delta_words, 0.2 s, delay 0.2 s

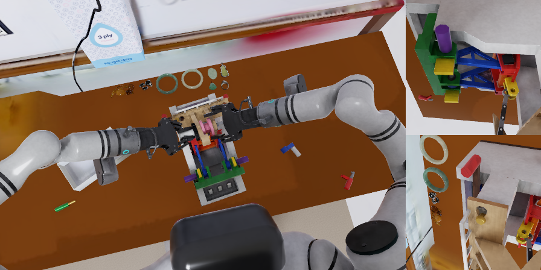R 28 735 216, -76 65 2, 30 38 -88, 52. L -38 738 194, 81 53 24, -32 6 94, 17. Camera 975, 0 97 25, 100 0 0

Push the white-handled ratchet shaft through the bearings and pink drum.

R right 0 close 1 L right 1 up 1 away 2 tipaway 3 tipleft 1 open 15
